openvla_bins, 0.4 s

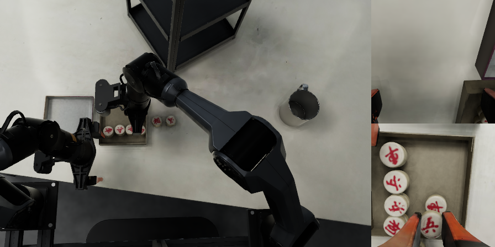R -134 -32 846, -23 31 92, -6 -95 31, 23. L -219 85 820, 22 24 94, -1 -97 25, 100. Camera 858, 9 -28 -96

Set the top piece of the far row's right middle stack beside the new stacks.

171 134 131 129 128 126 31 128 128 128 128 128 128 255
